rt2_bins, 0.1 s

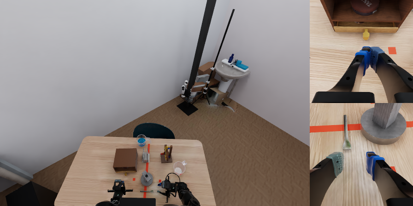R 208 -102 42, 10 87 -48, 99 -11 2, 33. L 224 162 102, 82 3 -57, 4 -100 1, 1. Camera -54 -70 1204, 71 1 -71, 2 -100 1

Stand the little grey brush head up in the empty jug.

0 128 129 128 128 127 130 165 128 128 128 128 128 128 251
